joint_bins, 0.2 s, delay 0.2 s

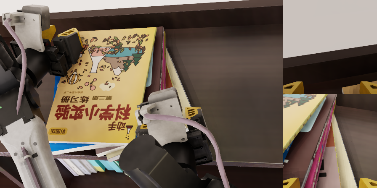R joints 60 117 124 -33 40 17, 369 213 449, 90 28 -34, 30 -95 1, 49. L joints 34 125 138 -35 43 16, 542 451 474, 94 -17 -28, -19 -98 -2, 46. Camera 3 -4 1115, 50 33 -80, 17 -94 -29

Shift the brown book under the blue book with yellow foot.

127 127 126 129 128 128 135 128 128 128 128 127 128 126
